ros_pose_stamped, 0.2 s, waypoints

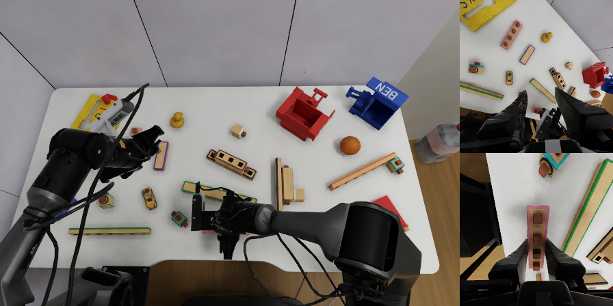R 144 45 45, 5 9 -99, 100 -4 5, 31. L 276 223 236, 32 -16 -93, 55 -77 32, 53. Camera 12 8 854, 40 3 -92, 0 -100 -4
right_pose: {position: {x: 0.1437, y: 0.0451, z: 0.0451}, orientation: {x: -0.719, y: -0.693, z: -0.050, w: 0.015}}
right_gripper: {position: 0.0309}
left_pose: {position: {x: 0.2757, y: 0.2234, z: 0.2357}, orientation: {x: 0.932, y: 0.313, z: 0.131, w: 0.129}}
left_gripper: {position: 0.0526}

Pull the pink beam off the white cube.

right_pose: {position: {x: 0.1318, y: 0.0384, z: 0.0392}, orientation: {x: -0.716, y: -0.698, z: -0.008, w: 0.002}}
right_gripper: {position: 0.0000}
left_pose: {position: {x: 0.2832, y: 0.2386, z: 0.2387}, orientation: {x: 0.930, y: 0.315, z: 0.156, w: 0.107}}
left_gripper: {position: 0.0527}
